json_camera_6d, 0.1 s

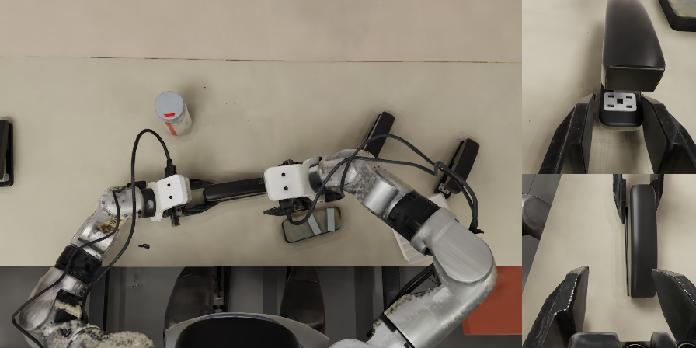R 13 37 768, -71 25 66, -19 -97 17, 46. L -91 40 836, 86 -9 51, 20 96 -18, 29. Camera 855, 3 -16 -99
{"right": {"position": [0.013, 0.037, 0.768], "rotation": [-0.676, 0.005, -0.737, -0.188, -0.968, 0.166], "gripper": 0.046}, "left": {"position": [-0.091, 0.040, 0.836], "rotation": [0.472, -0.256, -0.844, 0.203, 0.963, -0.178], "gripper": 0.029}}

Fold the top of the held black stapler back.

{"right": {"position": [-0.024, 0.028, 0.767], "rotation": [-0.673, 0.006, -0.739, -0.186, -0.969, 0.161], "gripper": 0.045}, "left": {"position": [-0.111, 0.042, 0.832], "rotation": [0.454, -0.234, -0.859, 0.182, 0.969, -0.168], "gripper": 0.000}}
